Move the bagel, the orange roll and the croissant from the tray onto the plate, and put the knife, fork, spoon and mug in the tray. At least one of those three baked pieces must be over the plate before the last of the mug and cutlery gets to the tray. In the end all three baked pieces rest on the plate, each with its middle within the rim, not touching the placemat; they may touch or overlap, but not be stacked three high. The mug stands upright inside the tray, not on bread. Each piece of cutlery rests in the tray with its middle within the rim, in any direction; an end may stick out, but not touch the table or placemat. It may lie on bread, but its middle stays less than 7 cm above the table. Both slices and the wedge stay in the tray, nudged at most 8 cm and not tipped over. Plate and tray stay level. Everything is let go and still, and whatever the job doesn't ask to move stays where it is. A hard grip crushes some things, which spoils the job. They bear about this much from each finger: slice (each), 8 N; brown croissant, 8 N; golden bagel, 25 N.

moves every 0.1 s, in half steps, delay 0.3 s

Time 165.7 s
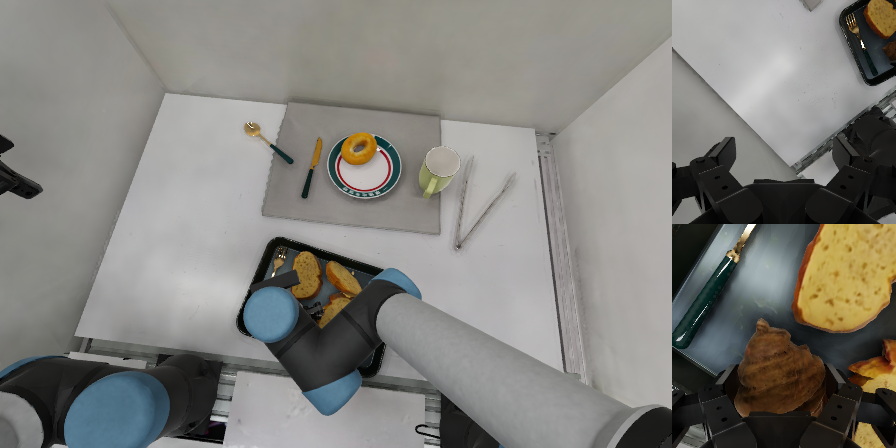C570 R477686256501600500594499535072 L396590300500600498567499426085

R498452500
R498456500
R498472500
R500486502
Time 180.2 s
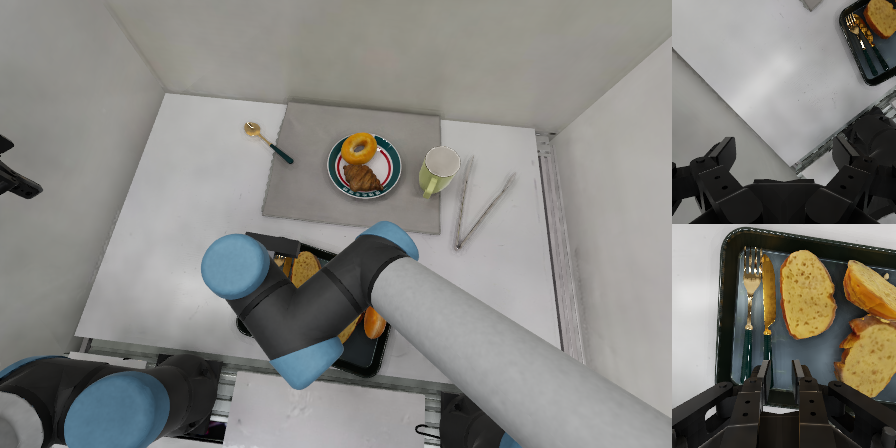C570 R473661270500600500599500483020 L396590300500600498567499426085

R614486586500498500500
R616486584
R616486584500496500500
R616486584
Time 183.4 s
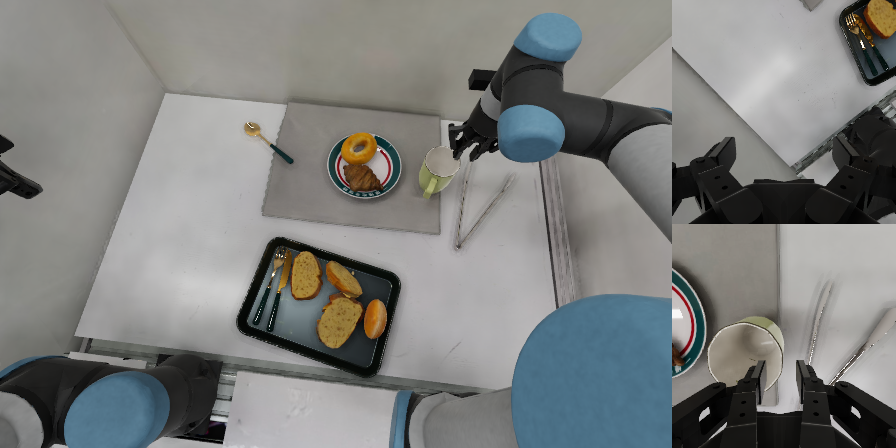C570 R573653345500600501600500490028 L396590300500600498567499426085

R498532498
R498526498
R498516498
R500508498
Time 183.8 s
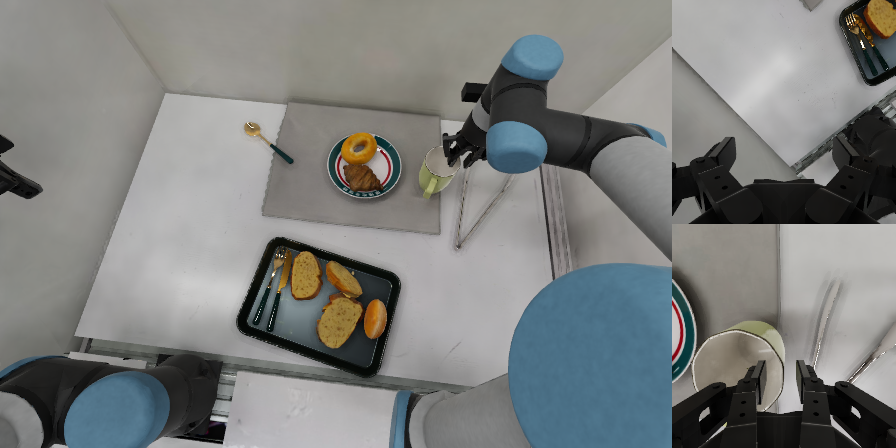C570 R573661345500600501600500490028 L396590300500600498567499426085

hold
hold
hold
R498502498500500500472
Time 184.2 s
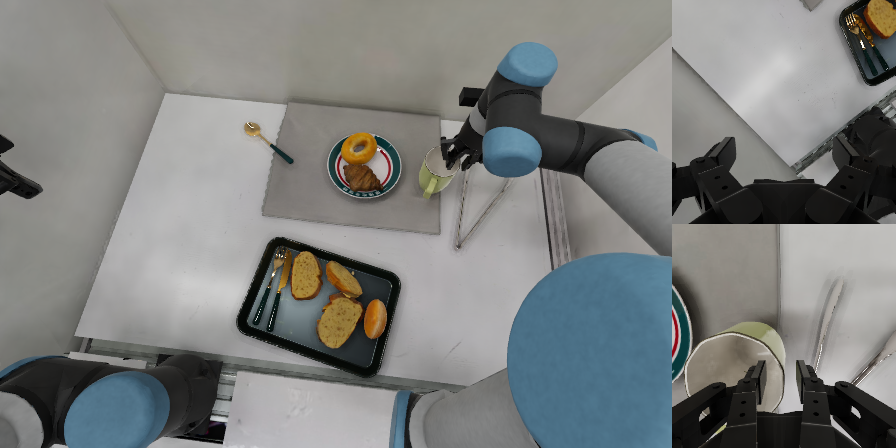C570 R573662345500600501600500490028 L396590300500600498567499426085

R498500500500500500472
R498500500500500500473
R500498500500500500489
R500498500500500500492
R500498500500500500492
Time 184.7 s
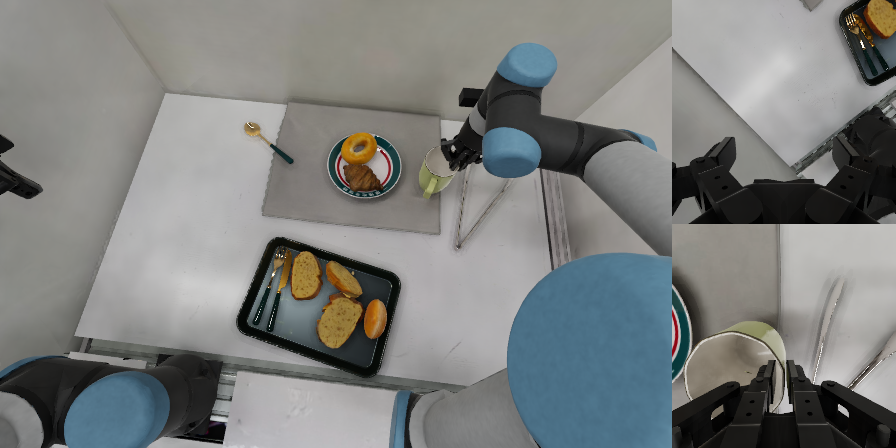C570 R573662345500600500600500490008 L396590300500600498567499426085

R500484500500500500492
R500472500
R500450500
R500436502
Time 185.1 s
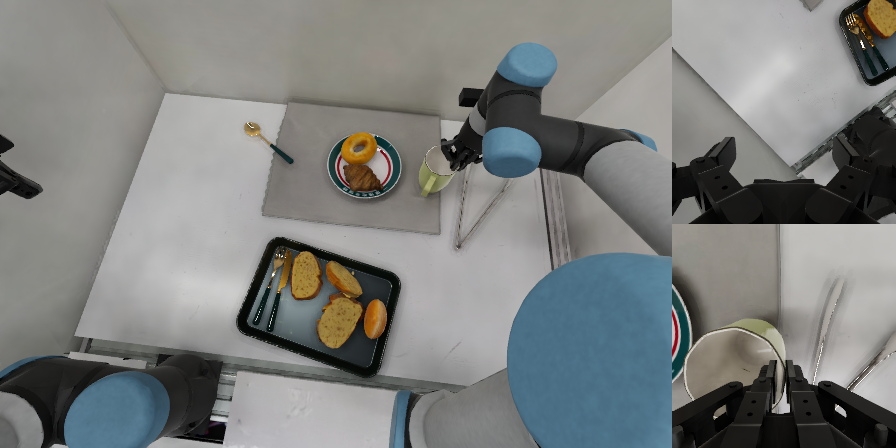C570 R573662344500600500600500490008 L396590300500600498567499426085

R500432502
R501438504
R500462502
R501478504
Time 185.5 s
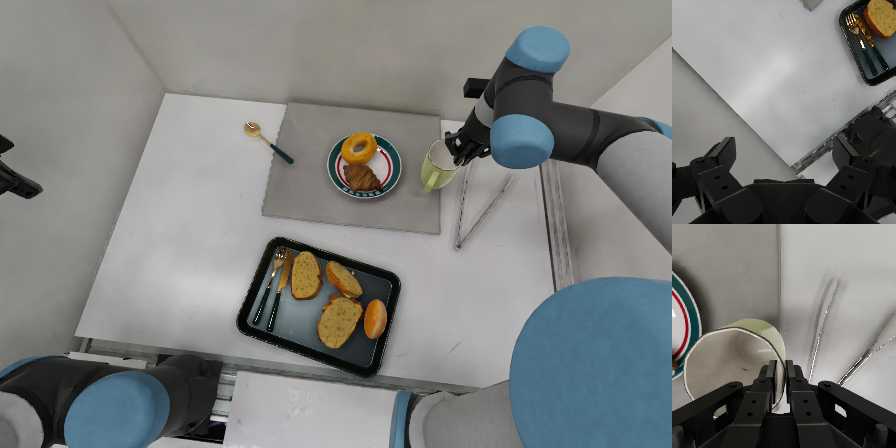C570 R573653344500600500600500490008 L396590300500600498567499426085

R500492502
R500492502
R500494500
R500494500
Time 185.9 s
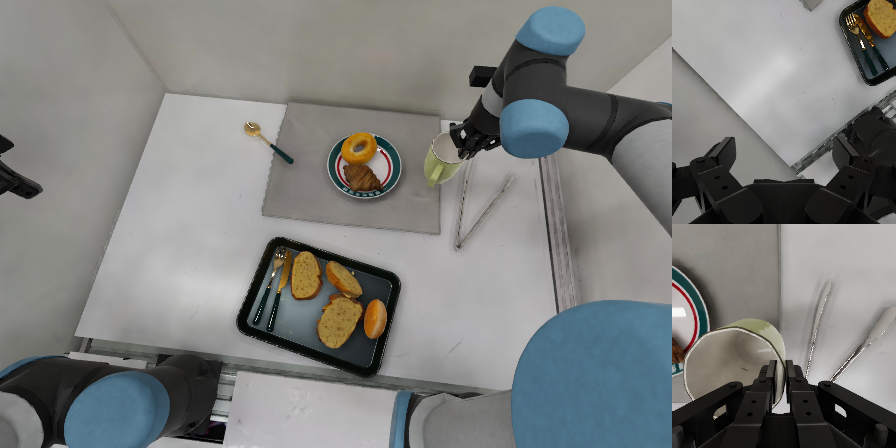C570 R573649344500600500600500490008 L396590300500600498567499426085

R500496502
hold
hold
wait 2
R486494486500504500492
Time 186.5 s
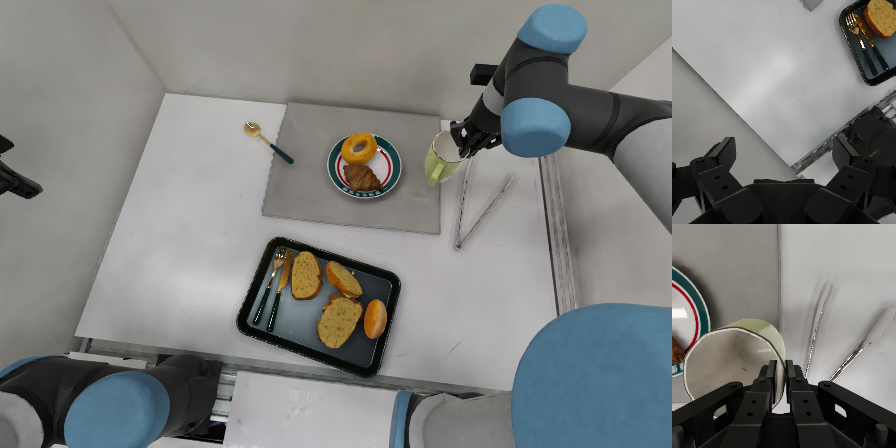C570 R573648345500600500600500490008 L396590300500600498567499426085

R474490472500508500492
R454482452500512502492
R447480441500516502492
R428480424500522502492
R418482411500526500492
R406486401500528500492
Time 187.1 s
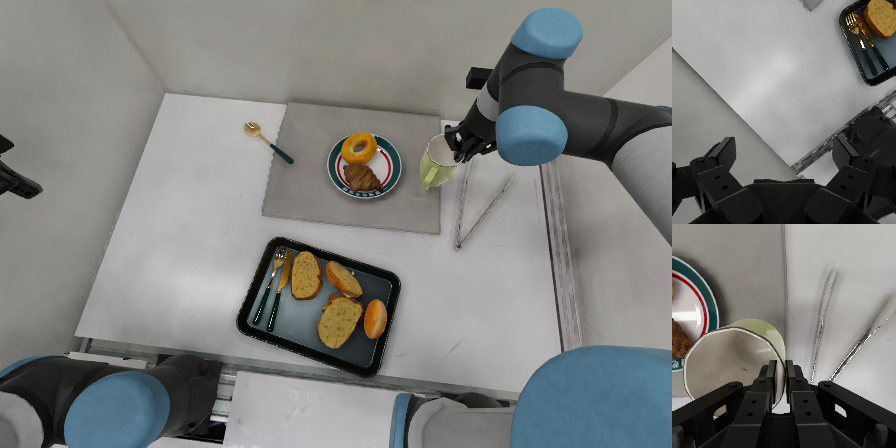C570 R566645338500600501599500484008 L396590300500600498567499426085

R403490395500528500492
R401496393500528500492
R401500391500528502492
R401502393500530502492
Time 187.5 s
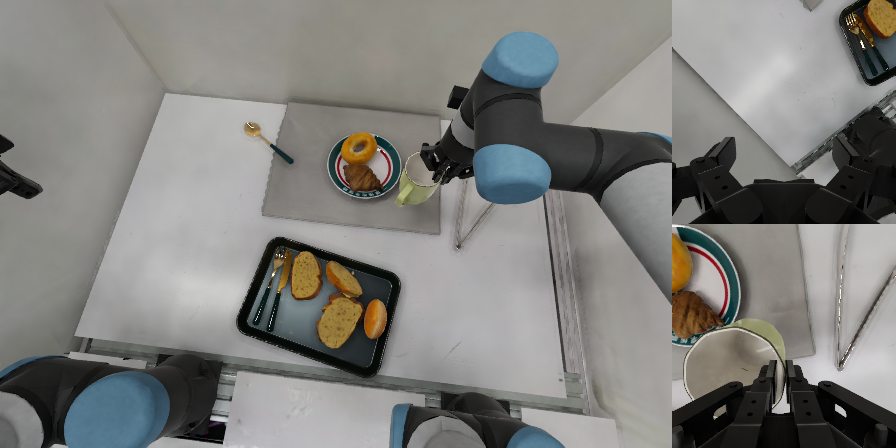C570 R550642321500600501594501467008 L396590300500600498567499426085

R401502393500530502492
R399502394500530500492
R399502394500528500492
R401502391498530500492
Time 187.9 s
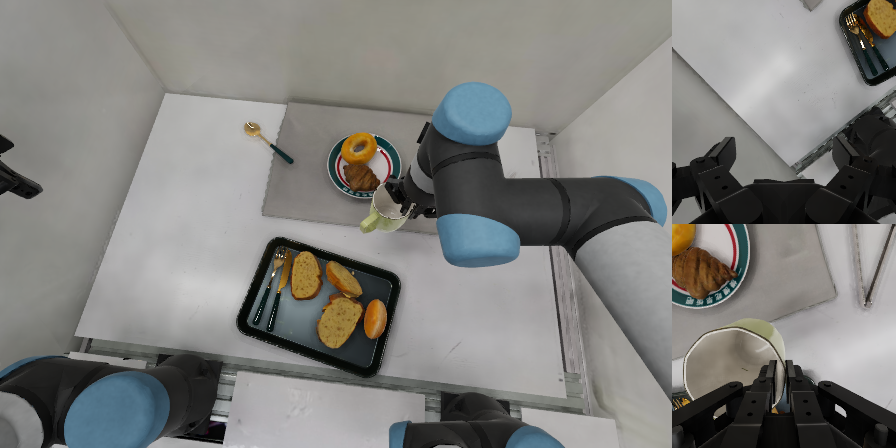C570 R532642301499600501587502450008 L396590300500600498567499426085

R403502393498530500492
R403502391500530500492
R401504393500528500492
R403504395500528502492
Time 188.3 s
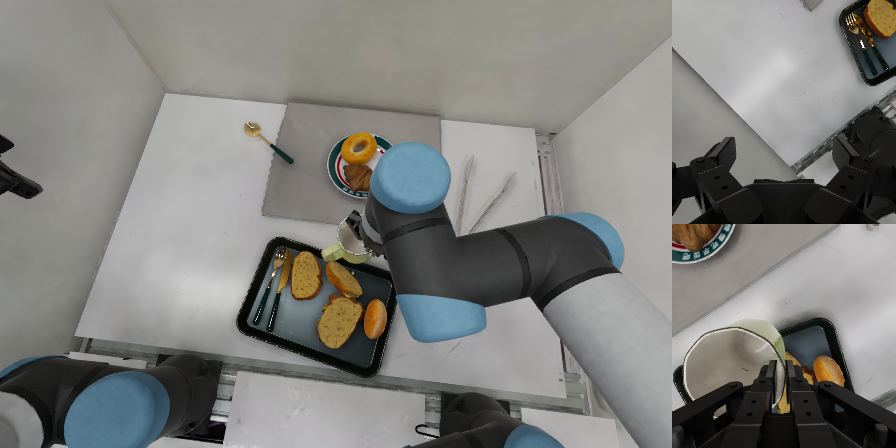C570 R514642282499600501576502435008 L396590300500600498567499426085

R406504399500528502492
R413514406500526500492
R421526415500524500492
R440548438500516500492
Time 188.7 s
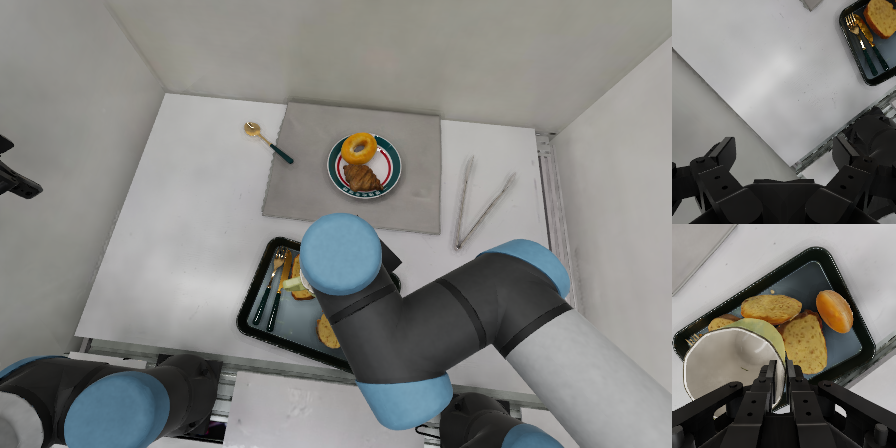C570 R496642263498600502563503422008 L396590300500600498567499426085

R455562454500510500492
R476570473
R485568482
R497558494
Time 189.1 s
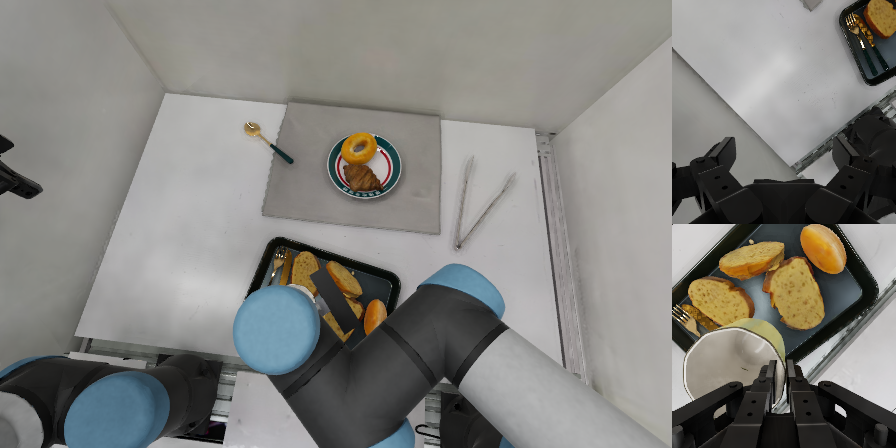C570 R484649250498600502553503415008 L396590300500600498567499426085

R498550498
R502536500
R502526500
R502514500
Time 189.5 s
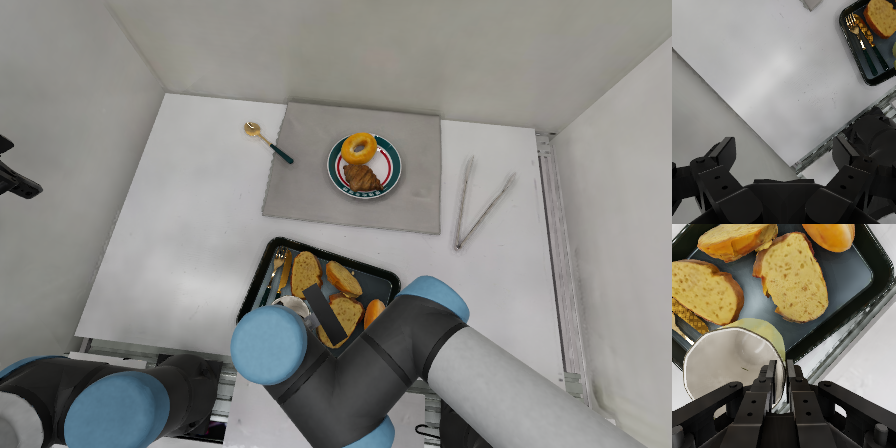C570 R482659248498600502553503415008 L396590300500600498567499426085

R502508500
R502506500
R502504500
hold
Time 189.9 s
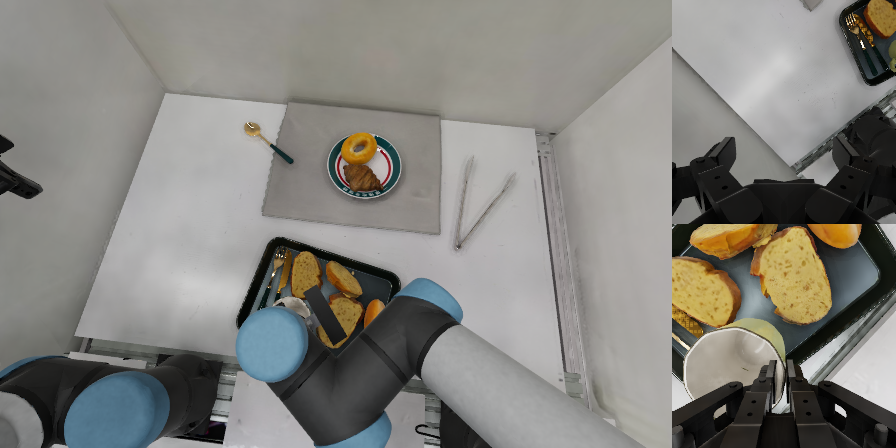C570 R481662248499600502553502415008 L396590300500600498567499426085

hold
R500502500500500500518
R500500500500500500518
R502484500500500500518
R502468500500500500508
R508442501
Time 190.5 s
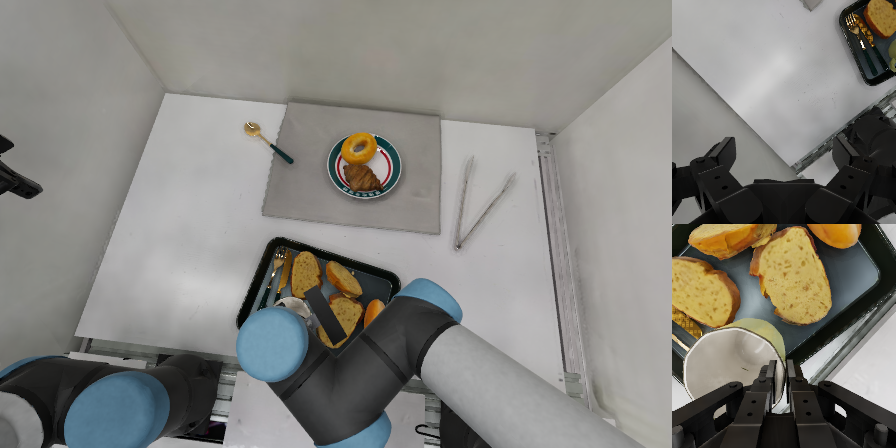C570 R482662248499600502553502415018 L396590300500600498567499426085

R515426504
R550424511500478500500
R578430519500454500500
R611464526500436498500
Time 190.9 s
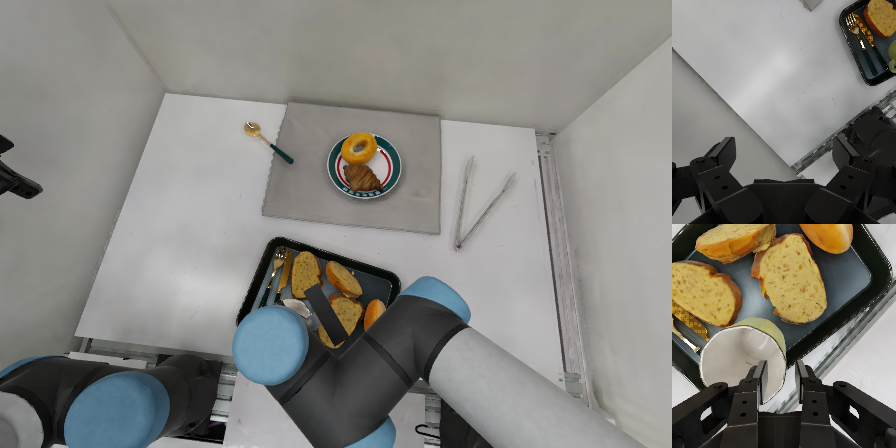C570 R483654248499600502553502415026 L396590300500600498567499426085

R622492528500434498500
R617530527498438498500
R601546523498442500500
R577562517498450498500
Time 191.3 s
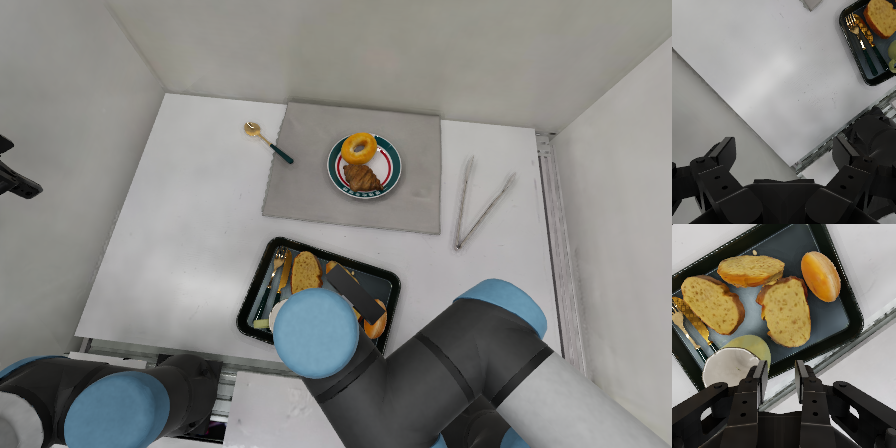C570 R501646252499600502578501437026 L396590300500600498567499426085

R565564513500454498500
R546562509500462498500
R538558509500466500500
R527546506498480500500
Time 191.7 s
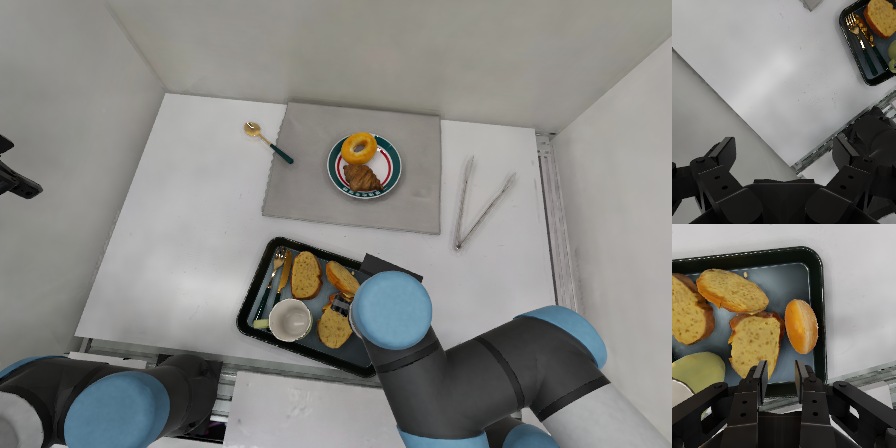C570 R516656256500600500594500467026 L396590300500600498567499426085

R525540504498490500500
R512522502
R504510501
hold
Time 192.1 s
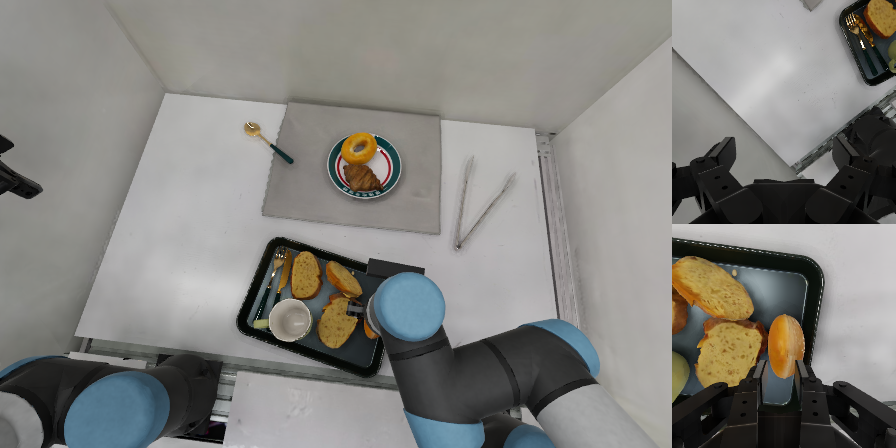C570 R522665257500600500598500481026 L396590300500600498567499426085

hold
hold
R500502500500500500533
R500502500500500500533
R500512500500500500533
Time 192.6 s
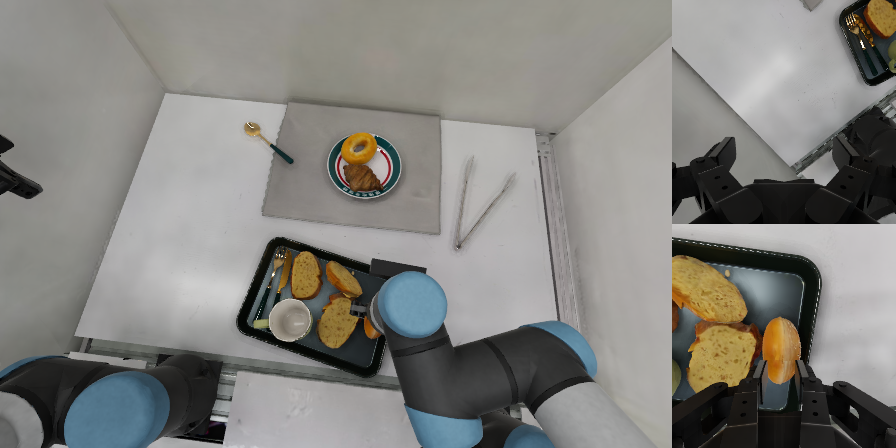C570 R523666257500600500598500482026 L396590300500600498567499426085

R500520500500500500520
R500540500500500500506
R500552500
R500556498
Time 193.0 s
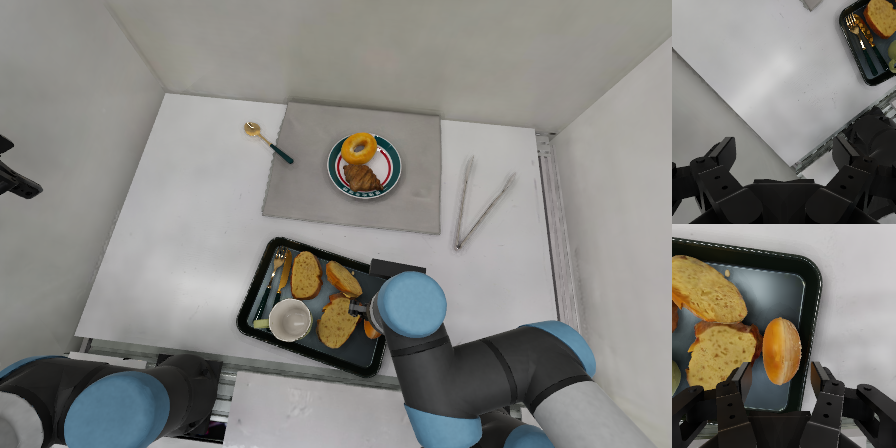C570 R523668258500600500598500482059 L396590300500600498567499426085

R500550498
R500536498
R500528498
R500514498
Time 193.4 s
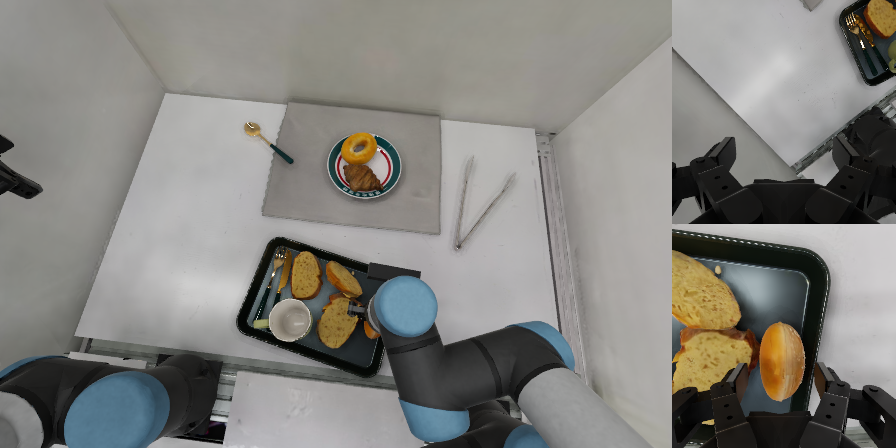C570 R523676258500600500598500482059 L396590300500600498567499426085

R500508498
hold
hold
R502500498500500500482
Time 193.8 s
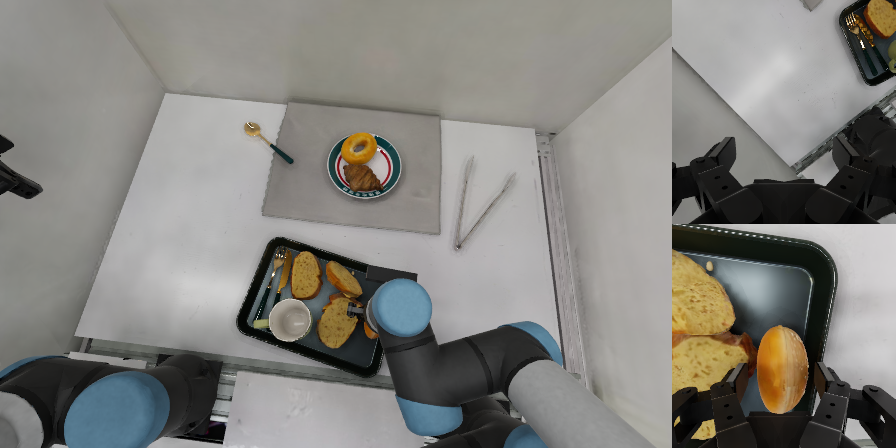C570 R523680258500600500598500482059 L396590300500600498567499426085

R502500498500500500482
R500500498500500500483
R500500500
R500492500
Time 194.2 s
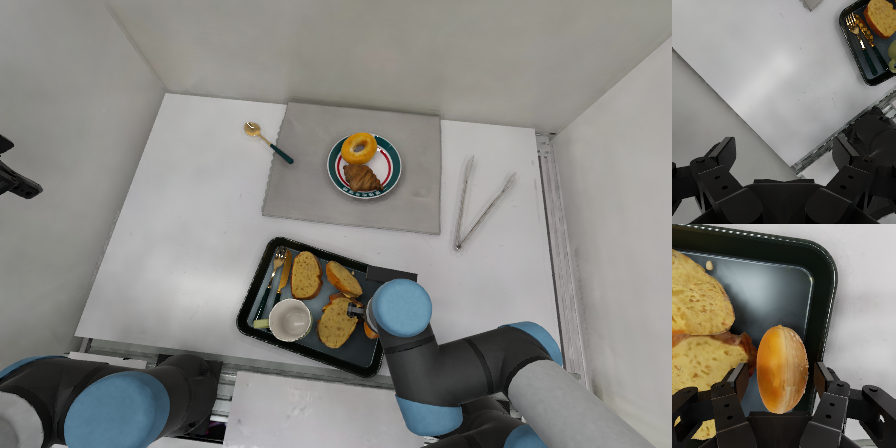C570 R523680258500600500598500482043 L396590300500600498567499426085

R500484500
R500468500
R500458502
R500450502
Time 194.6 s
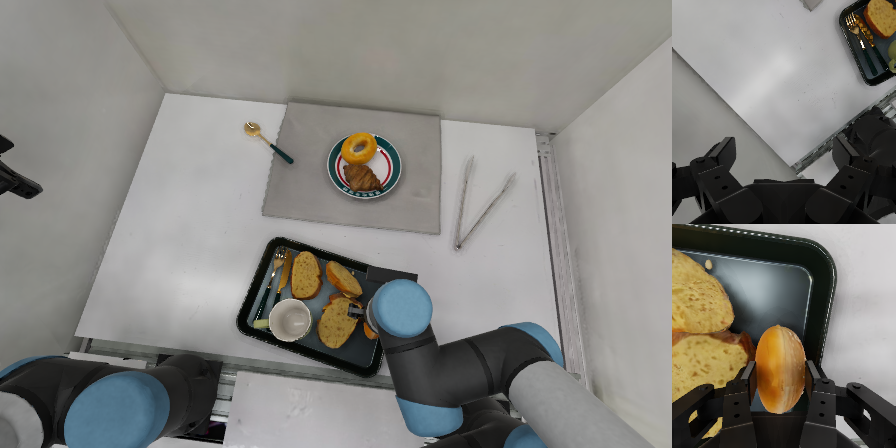C570 R523679257500600500598500482041 L396590300500600498567499426085

R499450504
R499452504
R499454504
R500472502
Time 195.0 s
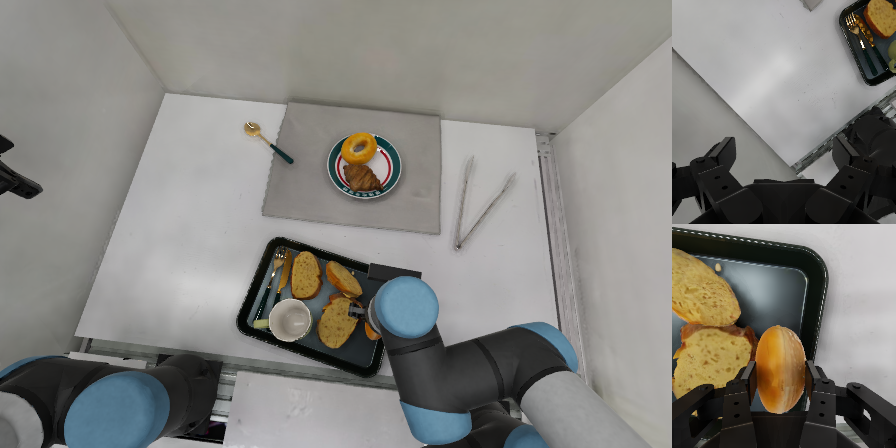C570 R523671257500600500598500482041 L396590300500600498567499426085

R500486502
hold
hold
R501492522502498500500
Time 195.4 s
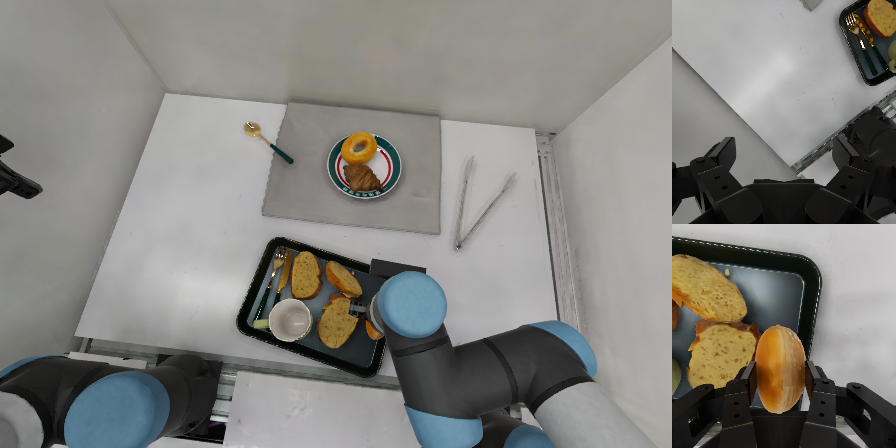C570 R523666257500600500598500482041 L396590300500600498567499426085

R504486540502496500500
R506480570500492500500
R509478586500492500500
R513478613500490500500
R515480627500488500500
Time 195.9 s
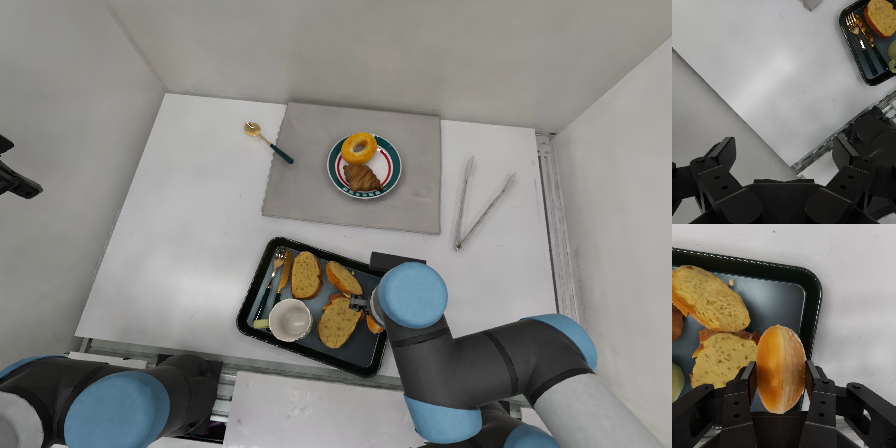C570 R523664263500600500599500484041 L396590300500600498567499426085

R518486645500486500500
R516490649500486500500
R517496651500488500500
R517498651500486500500
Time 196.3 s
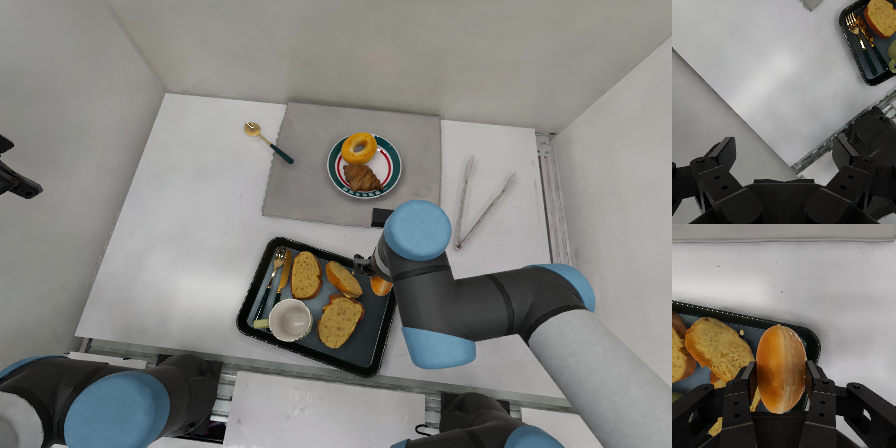C570 R526661285500600500600500491041 L396590300500600498567499426085

R519500651500486500500
R519500651500486500500
R516500649500486500500
R516502647500486500500
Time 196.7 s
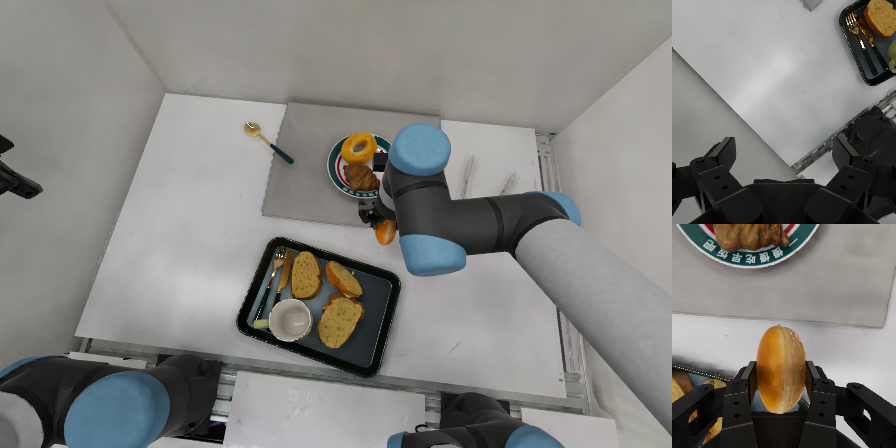C570 R529660313500600500600500500041 L396590300500600498567499426085

R516506637500488500500
R516508631500490500500
R512526607500492500500
R512540593498492500500
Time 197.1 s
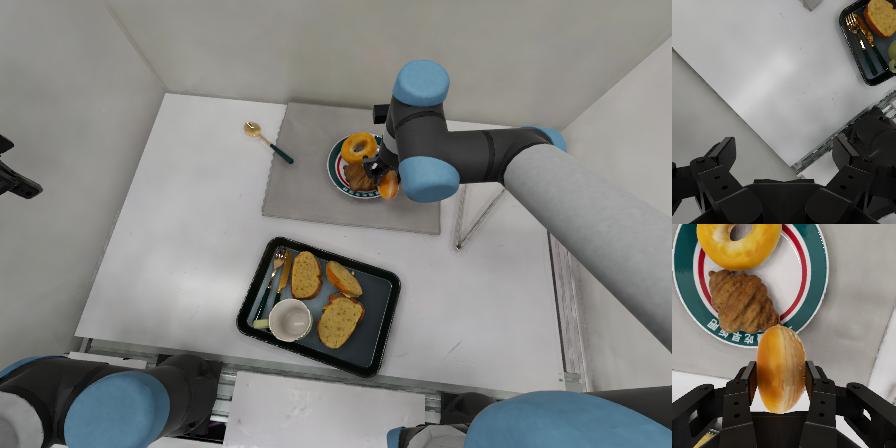C570 R532660340500600501600500509041 L396590300500600498567499426085

R509558559
R506562542
R503560518
R502552512
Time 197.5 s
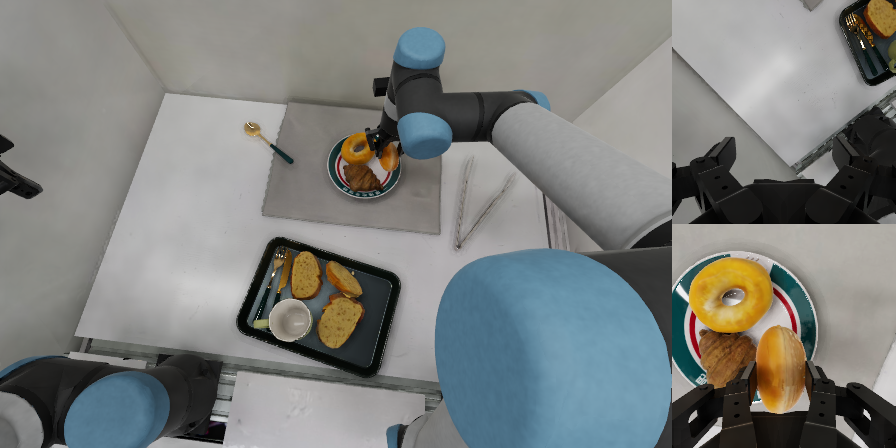C570 R534666357500600500599500514041 L396590300500600498567499426085

R503536504
R502528502
R502514500
R500508500
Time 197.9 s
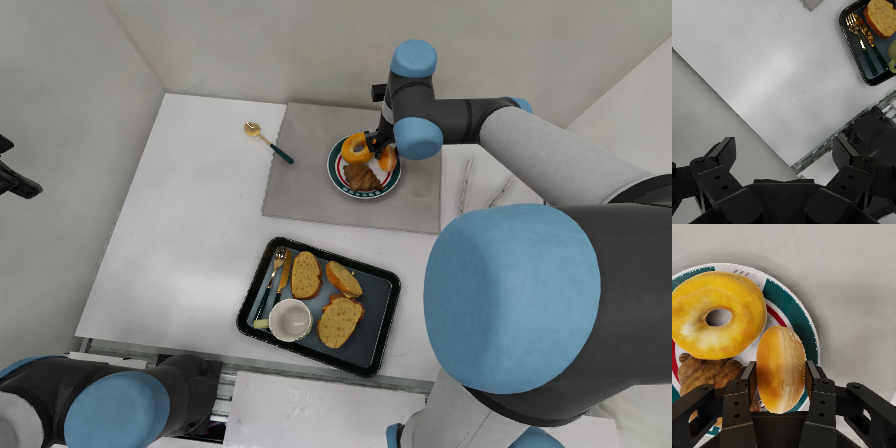C570 R534676360500600500599500514041 L396590300500600498567499426085

hold
hold
hold
hold
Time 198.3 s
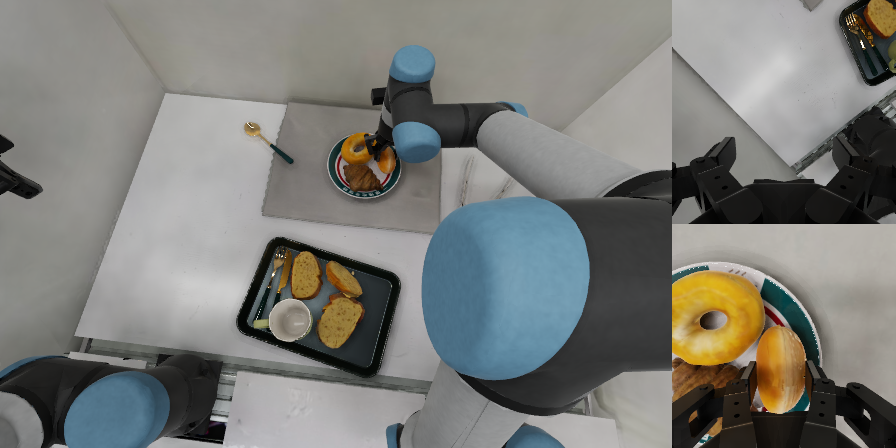C570 R534677360500600500599500514041 L396590300500600498567499426085

hold
R500500500500500500513
R500500500500500500513
R500482500500500500512
R498464500
R474446504502498500500
R451440507502494500500
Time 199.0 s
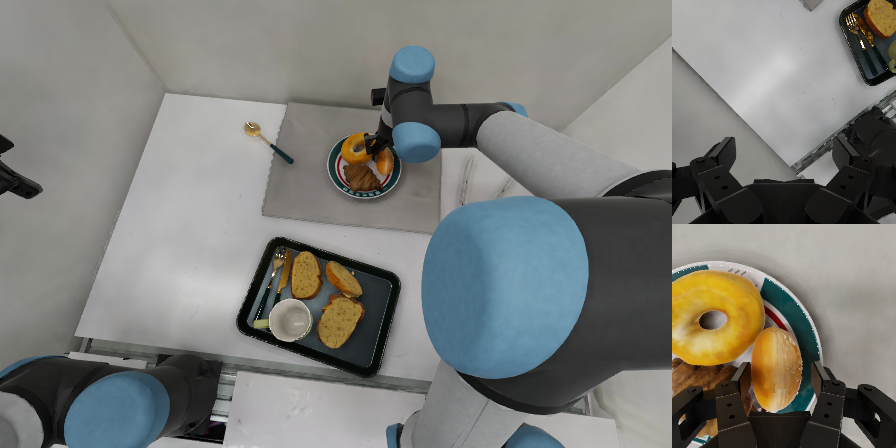C570 R534677360500600500599500514054 L396590300500600498567499426085

R409450514502480500500
R388462519500468500500
R362480523502458500500
R356490522502458500500
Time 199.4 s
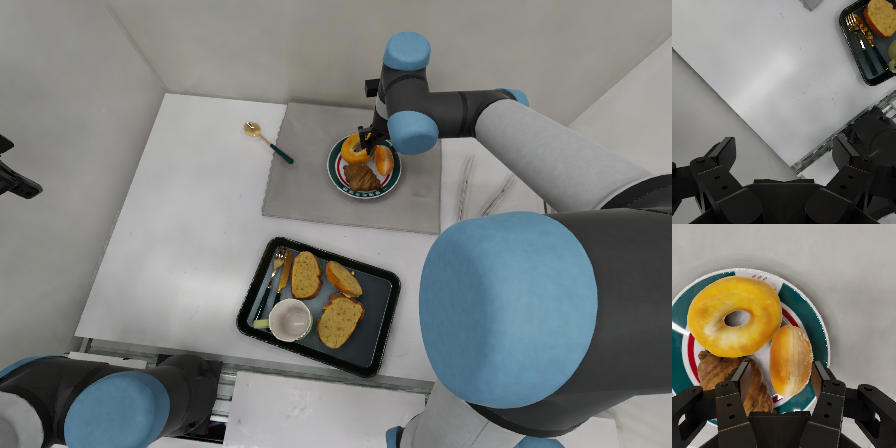C570 R526668360500600500598500518054 L396590300500600498567499426085

R351498520502458500500
R356498522500458500500
R365500520500460500500
R373504517500462500500
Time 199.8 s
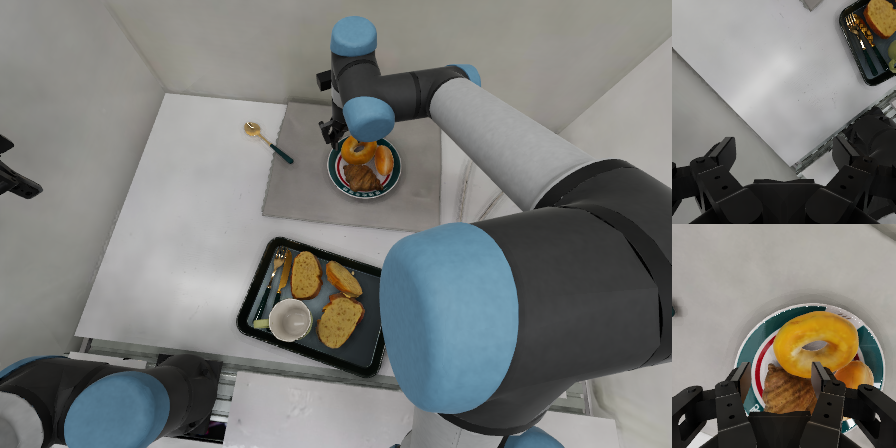C570 R501666364500600500590500543054 L396590300500600498567499426085

R389506515500468500500
R399508513500470500500
R417508510500476500500
R427508509500478500500
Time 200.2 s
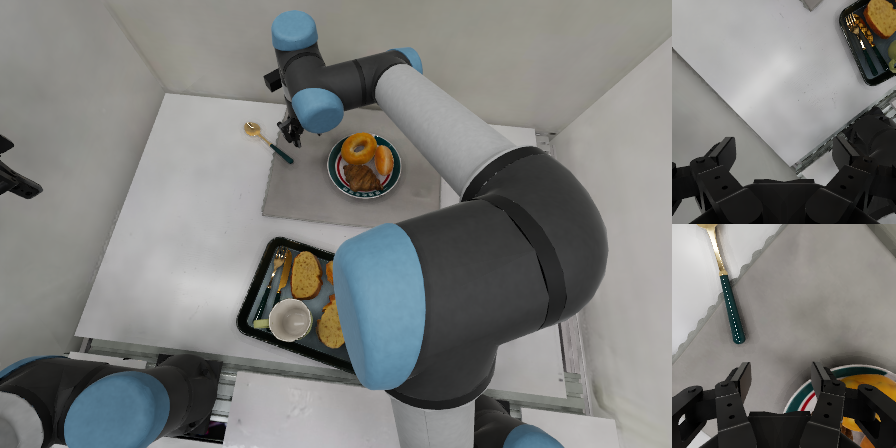C570 R477667368500600500578500563054 L396590300500600498567499426085

R440506507500488500500
R450506505
R472504502
R486500502
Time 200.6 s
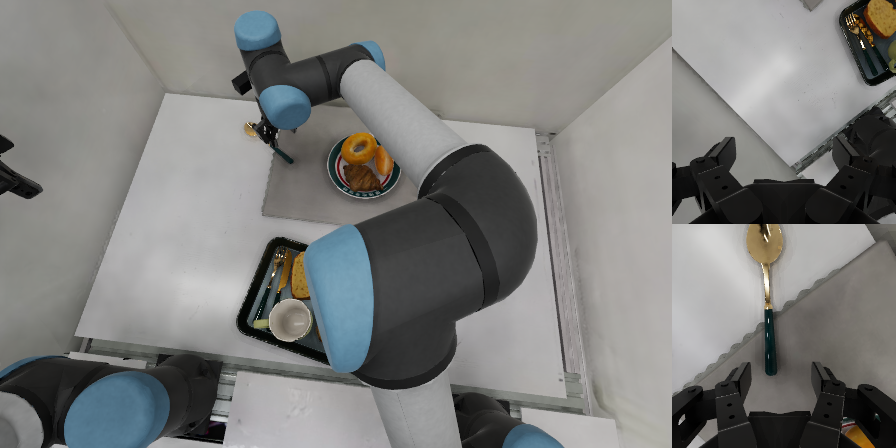C570 R464669370500600500569500573054 L396590300500600498567499426085

hold
hold
hold
hold
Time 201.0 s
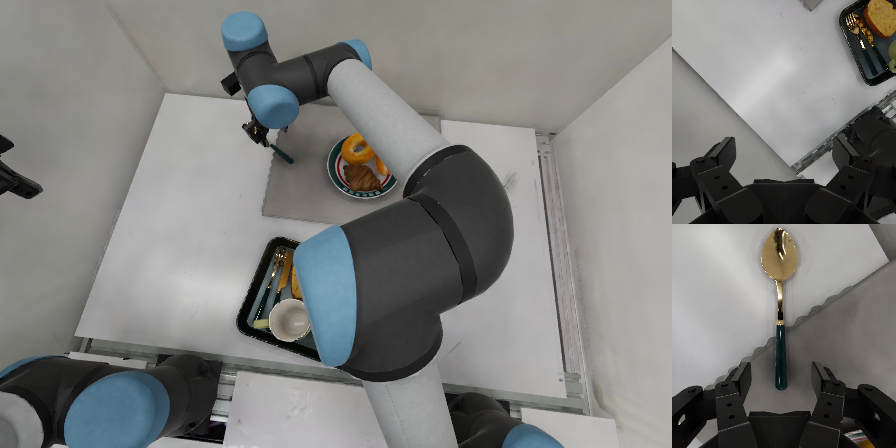C570 R460669370500600500569500573054 L396590300500600498567499426085

hold
R502514498500500500473
R503530495500500500473
R503550495500500500473
R502558498500500500489
R502556500
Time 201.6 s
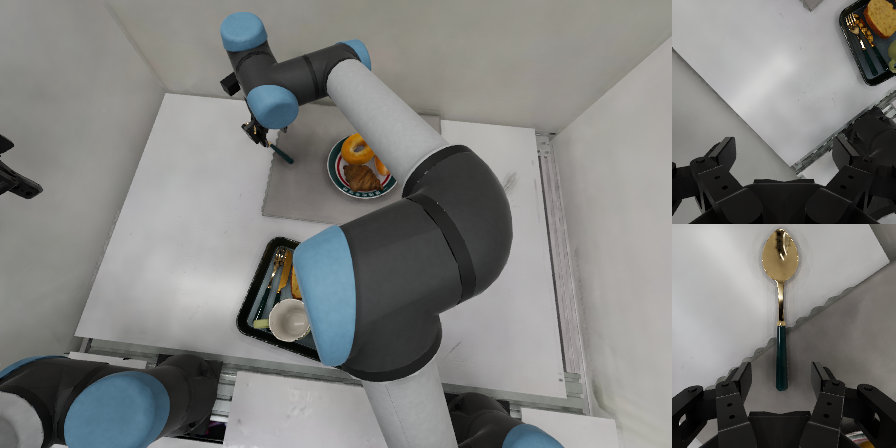C570 R460671370500600500569500573037 L396590300500600498567499426085

R502550500
R502536500
R502530500
R502514500
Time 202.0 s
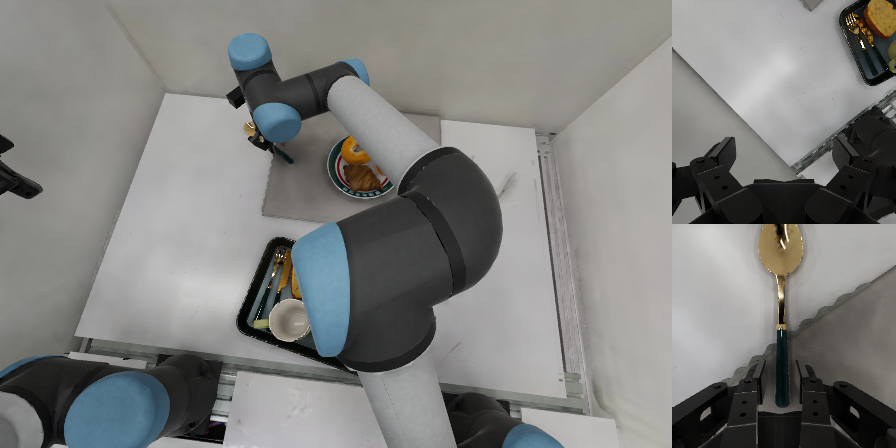C570 R460681369500600500569500573026 L396590300500600498567499426085

R502508500
hold
hold
R502502500500500500474
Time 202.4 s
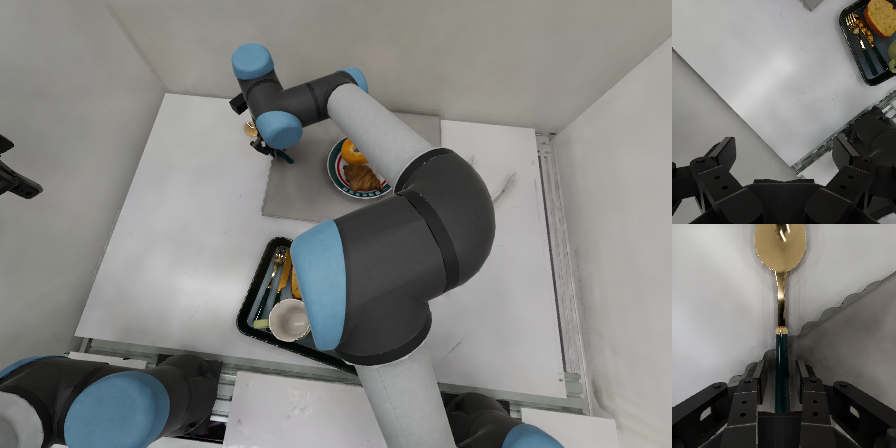C570 R461684369500600500569500573026 L396590300500600498567499426085

R502500500500500500474
R500498500500500500474
R500498500500500500487
R500484500500500500487
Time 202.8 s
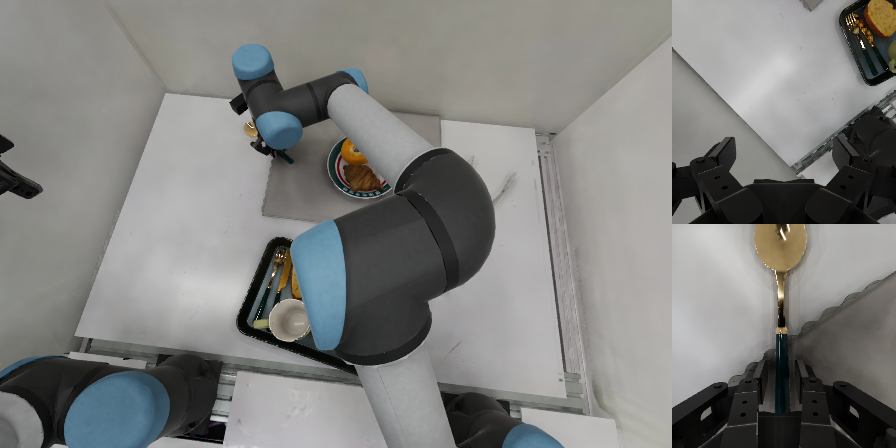C570 R461685369500600500569500573013 L396590300500600498567499426085

R500472500500500500487
R500448500
R500432502
R498426502
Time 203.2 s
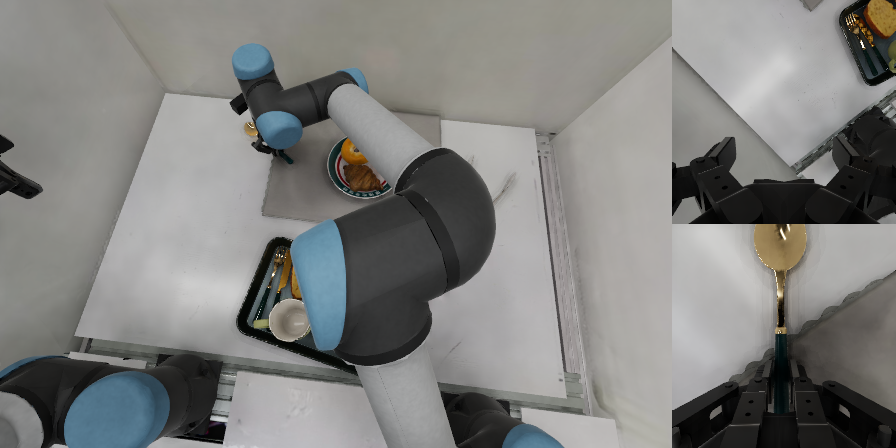C570 R461683369500600500569500573013 L396590300500600498567499426085

R499432504
R499456504
R498474502
R498488502
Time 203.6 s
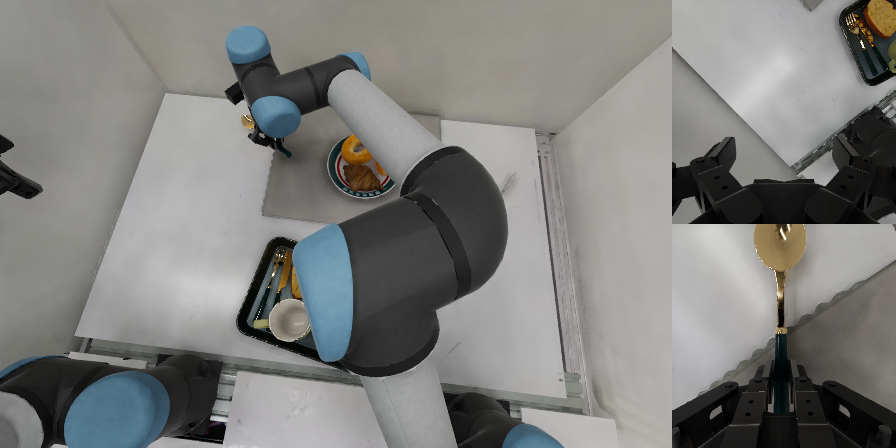C570 R461673369500600499569500573013 L396590300500600498567499426085

R498488502
R498488502
R498490502
R498492502
R500496500
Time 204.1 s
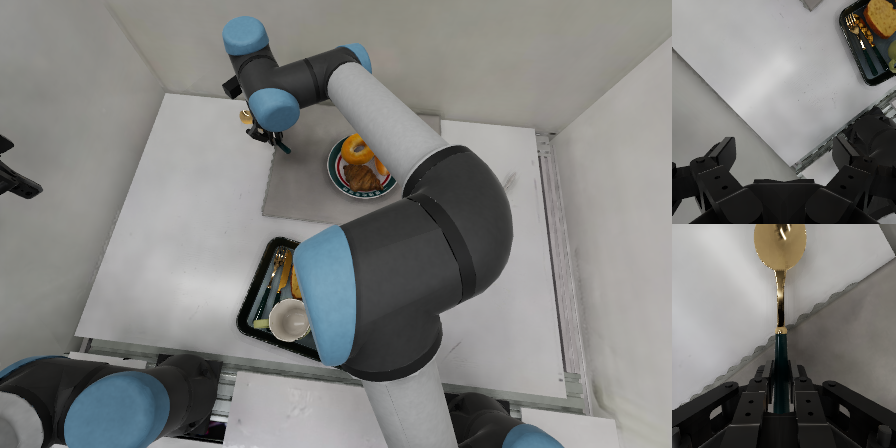C570 R461671369500600500569500573013 L396590300500600498567499426085

hold
hold
hold
hold
